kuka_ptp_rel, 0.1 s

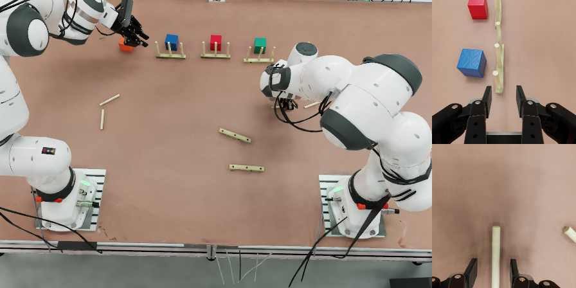R joints 99 30 -59 -143 54 149 -100, 376 -286 20, 0 0 -100, 100 7 0, 40. L joints 0 28 -9 -111 -54 133 122, 612 295 119, 2 -65 -76, -100 1 -3, 35. Camera -315 0 1169, 40 -1 -91, 2 -100 2

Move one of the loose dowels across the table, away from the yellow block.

R: PTP_REL {A1 0.12, A2 0.18, A3 -0.10, A4 0.05, A5 0.16, A6 -0.11, A7 -0.07}
R: GRIP(40.2)
L: PTP_REL {A1 -0.12, A2 -0.25, A3 0.01, A4 -0.23, A5 0.01, A6 0.33, A7 -0.02}
L: GRIP(35.6)
